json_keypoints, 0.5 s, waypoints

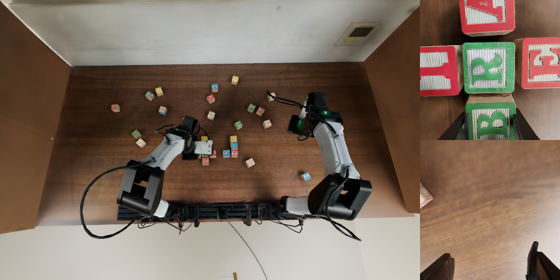R 331 -318 130, 23 -8 -97, -30 -95 1, 55. L 255 115 32, -1 -24 -97, -100 -1 1, 29. Camera 38 53 933, 30 0 -95, -1 -100 0
{"right": {"points": [304.2, -308.3, 246.4, 342.5, -282.0, 129.6, 319.9, -353.2, 130.1]}, "left": {"points": [256.6, 143.8, 148.2, 230.5, 114.4, 32.1, 279.9, 114.7, 31.5]}}

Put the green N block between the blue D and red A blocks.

{"right": {"points": [304.4, -308.2, 246.3, 342.7, -281.8, 129.5, 320.1, -353.4, 130.0]}, "left": {"points": [260.2, 144.2, 155.7, 223.4, 113.5, 39.6, 298.0, 114.0, 39.8]}}
